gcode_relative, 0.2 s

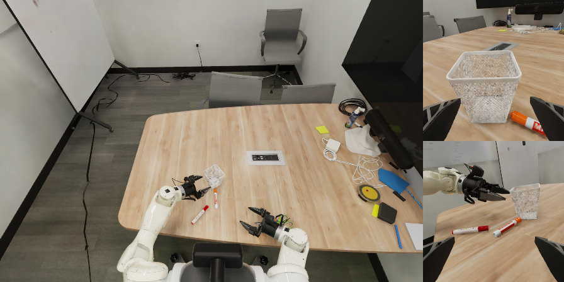R 362 -147 98, 50 86 -12, 83 -52 -19, 89. L 555 78 91, 55 -75 -36, -81 -58 -3, 80. Camera -84 2 1196, 66 3 -75, 3 -100 -2

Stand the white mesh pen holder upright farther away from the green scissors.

T2 G91 G1 X8.2 Y2.4 Z-14.4 A-3.4 B-1.4 C0.0 S89.8
